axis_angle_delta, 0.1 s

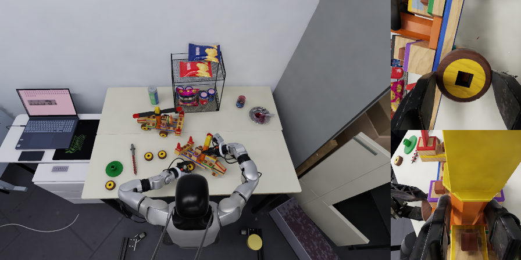R 355 -73 122, 17 83 -53, 64 -50 -58, 28. L 283 17 80, 53 -70 -47, -65 2 -76, 51. Camera -157 8 1169, 53 -2 -85, -1 -100 2

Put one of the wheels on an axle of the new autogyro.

right position: -0.2 0.2 0.0; rotation: 0.67 0.29 0.69 1.6; gripper: 0.0
left position: -0.1 0.1 -0.3; rotation: 0.65 0.42 0.63 0.9; gripper: 1.1
